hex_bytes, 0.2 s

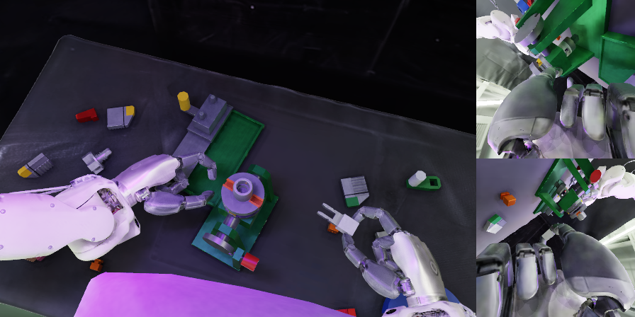R 191 675 158, -72 45 54, -61 -3 -79, 21, tips -42 -79 197, -41 -109 199, -21 -75 99, -2 -79 92, 15 -87 82. L -49 681 241, 85 51 -9, 6 8 100, 22, tips -44 81 196, -43 111 196, -20 75 102, 0 77 96, 19 83 84. Camera 796, 0 92 40, 100 0 0

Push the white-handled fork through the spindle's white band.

81E84888C7D8811806FFF800800800800800800800800800800800800800800800800800800800800800C00800800800800800800800800800800800800800800800
